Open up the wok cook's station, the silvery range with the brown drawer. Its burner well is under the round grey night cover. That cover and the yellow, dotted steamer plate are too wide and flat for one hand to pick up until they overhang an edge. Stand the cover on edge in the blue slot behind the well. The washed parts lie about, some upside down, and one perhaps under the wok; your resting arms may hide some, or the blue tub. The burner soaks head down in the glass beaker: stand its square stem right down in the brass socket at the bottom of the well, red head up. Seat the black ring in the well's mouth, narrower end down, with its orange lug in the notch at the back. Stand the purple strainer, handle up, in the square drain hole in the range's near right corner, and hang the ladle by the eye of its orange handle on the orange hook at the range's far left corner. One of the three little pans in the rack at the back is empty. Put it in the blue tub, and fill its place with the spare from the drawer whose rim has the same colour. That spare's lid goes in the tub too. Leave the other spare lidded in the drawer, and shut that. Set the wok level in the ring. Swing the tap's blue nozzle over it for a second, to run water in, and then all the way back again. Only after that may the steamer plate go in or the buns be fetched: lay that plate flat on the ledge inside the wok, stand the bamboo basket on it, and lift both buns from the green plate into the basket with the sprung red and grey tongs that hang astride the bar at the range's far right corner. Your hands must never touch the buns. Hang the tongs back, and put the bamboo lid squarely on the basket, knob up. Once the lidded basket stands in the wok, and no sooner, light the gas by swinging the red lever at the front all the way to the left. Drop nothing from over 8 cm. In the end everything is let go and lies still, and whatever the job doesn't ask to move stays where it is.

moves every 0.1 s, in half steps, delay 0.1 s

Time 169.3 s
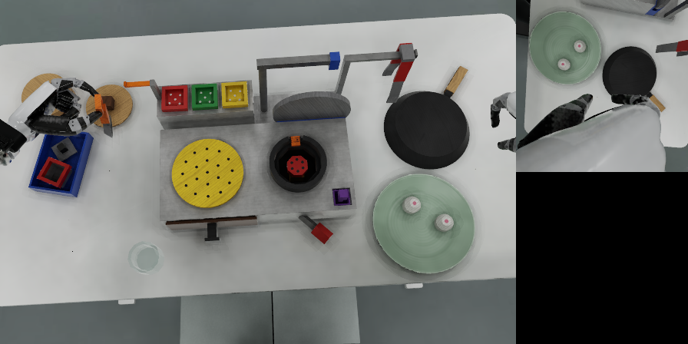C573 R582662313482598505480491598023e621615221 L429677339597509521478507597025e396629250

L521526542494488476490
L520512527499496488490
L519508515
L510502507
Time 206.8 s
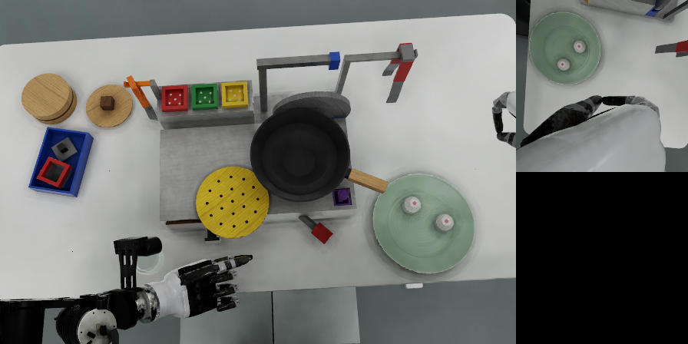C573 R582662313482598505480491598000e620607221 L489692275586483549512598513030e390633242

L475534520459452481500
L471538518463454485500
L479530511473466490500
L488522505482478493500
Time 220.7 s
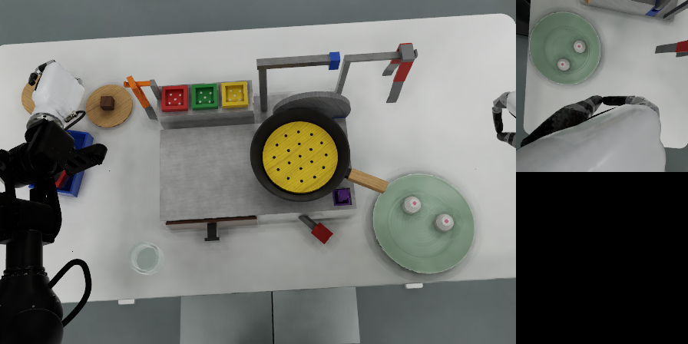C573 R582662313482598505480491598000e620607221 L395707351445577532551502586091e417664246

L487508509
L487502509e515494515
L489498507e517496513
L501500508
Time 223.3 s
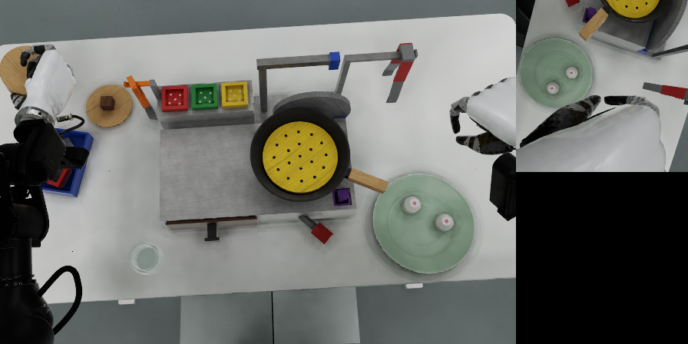C573 R561663312467594507463480591005e619609227 L394687353429546554567521571086e412665241

R377518487508464523509 L529470480505538567490
R373518487508464523508 L532480476501538566490
R375520487506466523509 L532490474499538566490
R375520487506466523507 L530494470497536568490
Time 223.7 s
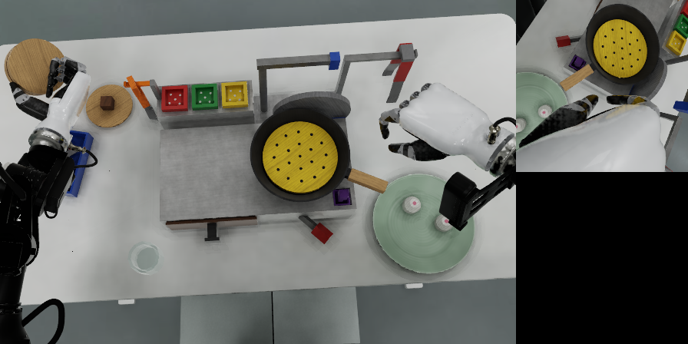C573 R536665311451587504447466578012e616614238 L402681350434510575567552552086e404664233

R375520485507466521509 L528504466495534568490
R371520485506464523507 L526504466495534566490
R371518485508464523508 L523510461495536570490e454460473
R373518485508464523506 L519512461495536572490e454454475
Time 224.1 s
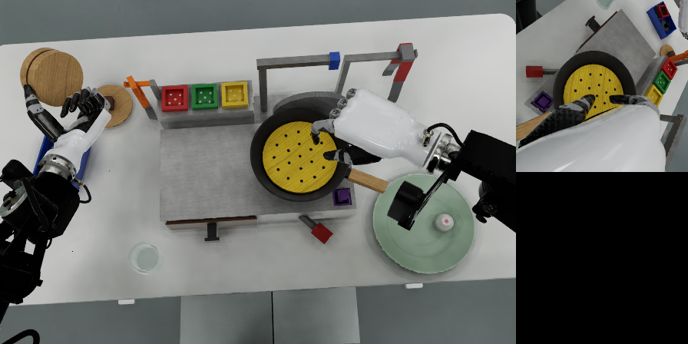C573 R512668309438578497437452561019e608623253 L408682343458484589544582536086e396659227

R375516485506466523505e429572567 L511512461495532572490
R379516488507468521500e420572561 L509510461495530570490
R409516486503476516500 L511510461497532570490
R437508488501484510500 L509506463499532568490
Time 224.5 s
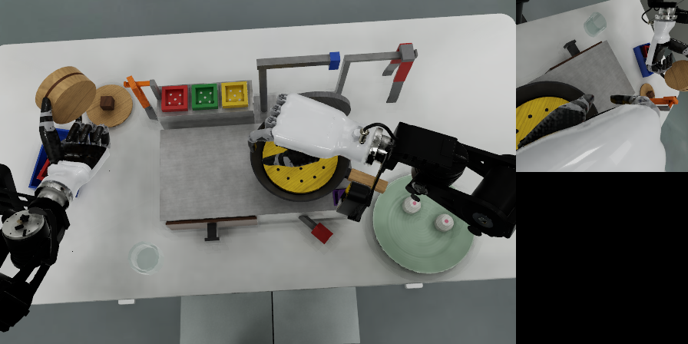C573 R493670308430570488433442546020e597633263 L411684336487473596509596528086e389651224

R468502496502492504500 L512502465501532568490
R488500497 L516498465503532568490
L528488468509534567490
L536484470514536565490
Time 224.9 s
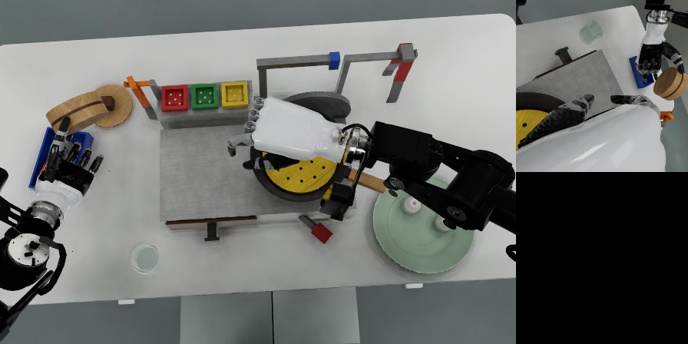C573 R487671307429569485433439542020e592637266 L416684328529475592464586535086e384642222

L554478470518540559490
L566474471522542556490
L586472470527546548490
L598472469529548542490
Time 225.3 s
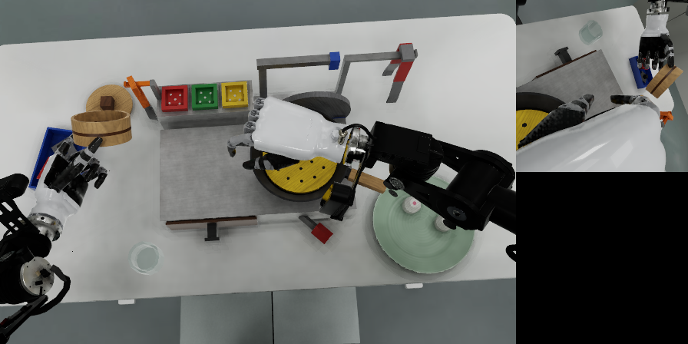C573 R487671307429568485433439542020e592637266 L430679321565481574448559561086e383637222

L608474469532550532490
L612474470532550526490
L613482468529546520490
L610484470527544514490
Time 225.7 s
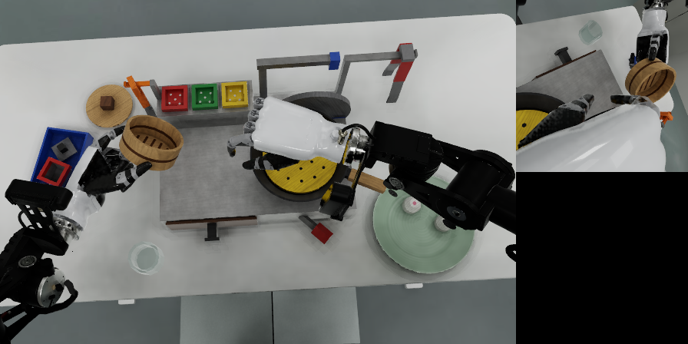C573 R487671307429568485433439542020e592637266 L453675314590485541465532588086e384637226

L582490478519534509490
L555492486512522505490
L526496494506510502490
L510498499
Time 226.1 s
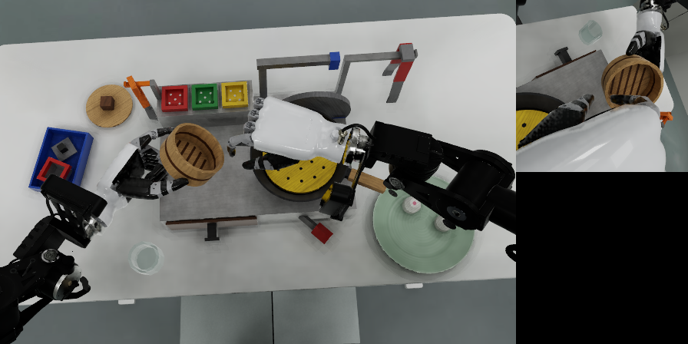C573 R487671307429568485433439542020e592637266 L466673310596486524480522595086e386639230

hold
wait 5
R492506499500500502500
R486510499
R476520494496500504500
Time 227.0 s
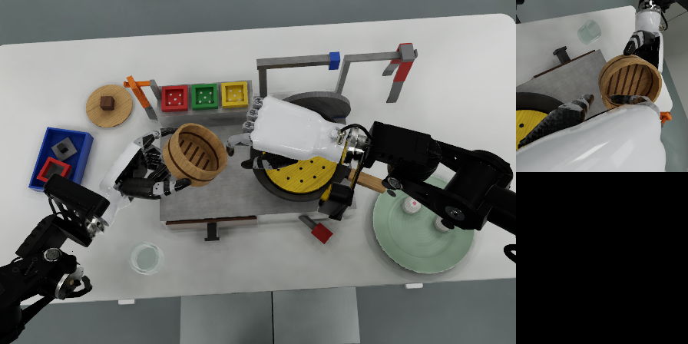C573 R486671307428568485433438541021e591638266 L466673310596486523480522596086e386640230

R470528494496500506500
R472530492
R477524490
R484516495
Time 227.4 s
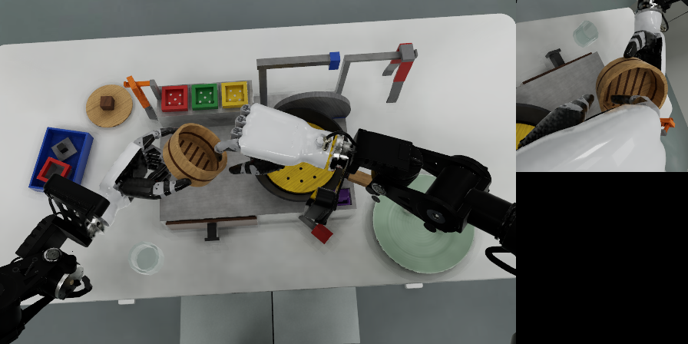C573 R481676306426566484435437542021e587642267 L466673310596486523480522596086e386640230

R490512495
R496508498498500500477
R500506498498500500477
R500504498
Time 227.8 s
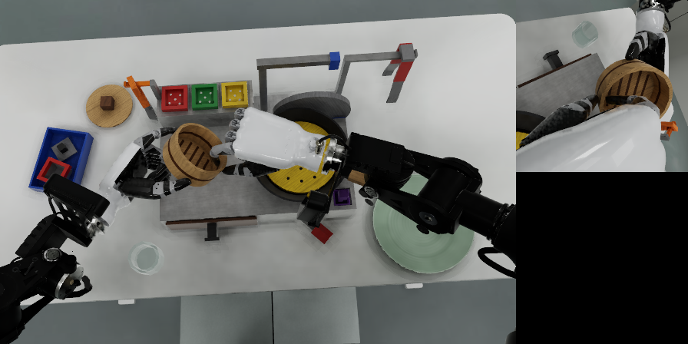C573 R480677306426566483435437542005e586643268 L466673311596486523480521596086e386640230

hold
hold
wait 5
L500500500500500500514
L500500500500500500514
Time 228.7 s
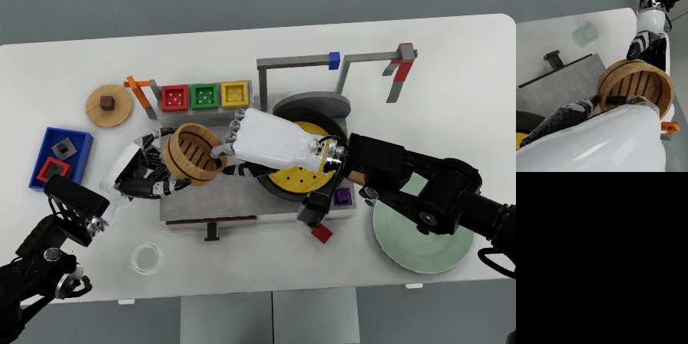C573 R480677306426565483435437543005e586643268 L466673310596486523480521596086e386640230

L500500500500500500510
hold
hold
hold
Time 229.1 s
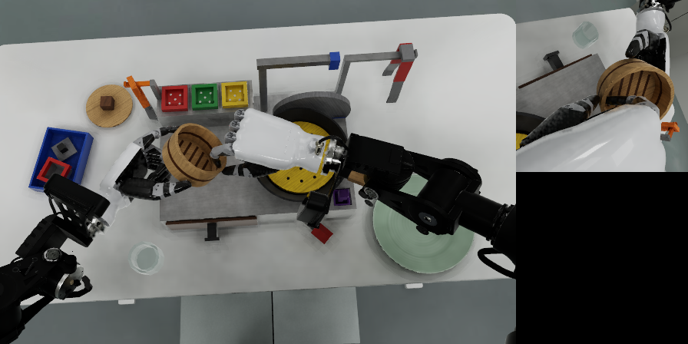C573 R479677306426565483435437543005e585643268 L466673310596486523480521596091e386639230

hold
L490502497
L480504495
L462506493500500504500
L452508493500500506500
R522488504507498490500 L442500498504504524500
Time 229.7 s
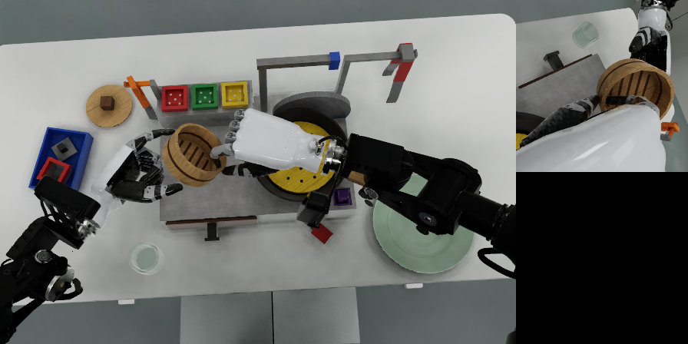C573 R479677306426565483435437543005e587641268 L460674309597487522481521596091e384635228

R542476507511496481500 L438496500507510541500
R579462518523494463500 L431480509512514557500
R605458519529492452500 L427476513513516569500
R618462526534494450500 L427468517515518571500
